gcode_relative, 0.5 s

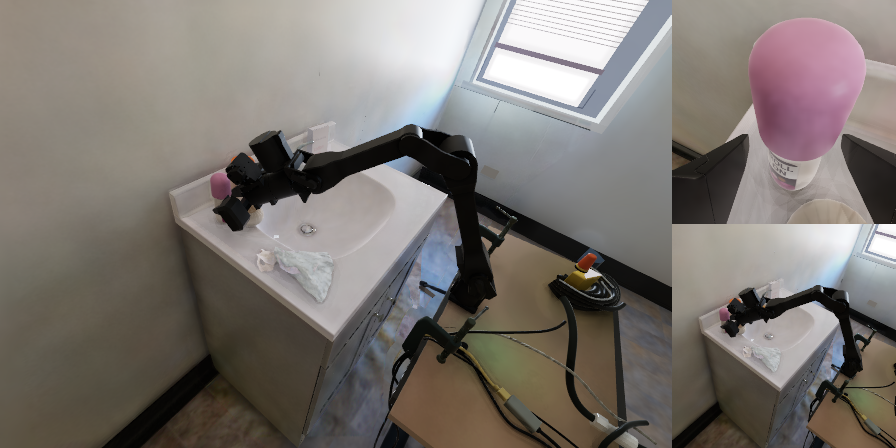R 541 229 54, 77 33 -55, 39 -92 0, 61. Camera 70 576 519, 35 -66 -66, -80 -57 15

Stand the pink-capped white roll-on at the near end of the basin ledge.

G91 G1 X0.2 Y-0.6 Z-1.7 A-0.1 B0.1 C-0.1 S39.1
